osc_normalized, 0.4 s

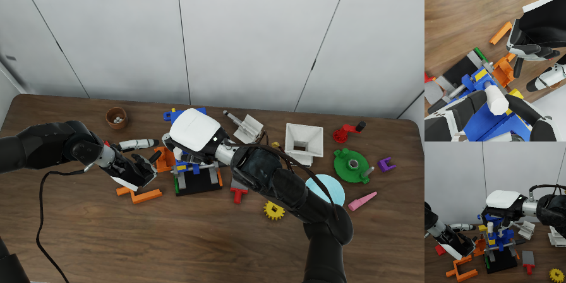R 427 52 260, 11 26 -96, 35 89 28, 19, tips -1 136 179, -6 173 176, -16 123 108, -30 128 112, -51 130 118. L 467 121 191, 77 -62 -13, -15 2 -99, 37, tips 48 134 169, 45 189 164, 39 129 100, 54 131 101, 76 130 103. Camera 102 -56 1005, 44 4 -90, 8 -100 0

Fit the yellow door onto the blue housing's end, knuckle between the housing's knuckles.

[0.000, 0.000, 0.000, 0.000, 0.000, 0.000, 1.00, 0.000, 0.000, 0.000, 0.000, 0.000, 0.000, 0.000, 0.000, 0.000, 0.000, 0.000, 0.000, 0.000, 0.000, 0.000, -0.003, 0.006, 0.002, 0.000, 0.000, 0.000, 0.10, 0.000, 0.000, 0.000, 0.000, 0.000, 0.000, 0.000, 0.000, 0.000, 0.000, 0.000, 0.000, 0.000, 0.000, 0.000]
